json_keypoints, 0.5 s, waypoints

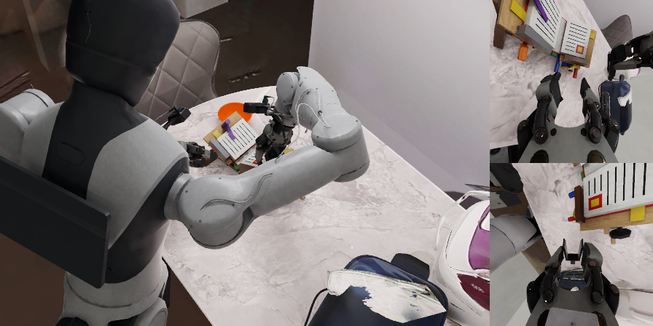R 407 -140 222, -22 27 -94, 78 -53 -34, 36. L 356 9 198, 65 -53 -54, -6 -75 66, 33. Camera -613 -669 1398, 60 35 -72, 50 -87 0
{"right": {"points": [434.1, -172.8, 334.3, 385.4, -125.2, 231.5, 429.3, -154.8, 212.4]}, "left": {"points": [277.9, 72.5, 263.1, 354.5, -10.9, 215.5, 357.8, 29.0, 180.5]}}

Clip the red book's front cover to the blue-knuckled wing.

{"right": {"points": [445.7, -113.7, 322.2, 412.4, -57.7, 221.0, 426.3, -69.1, 212.1]}, "left": {"points": [275.6, 60.3, 248.6, 352.7, -25.5, 206.5, 351.7, 9.6, 166.5]}}
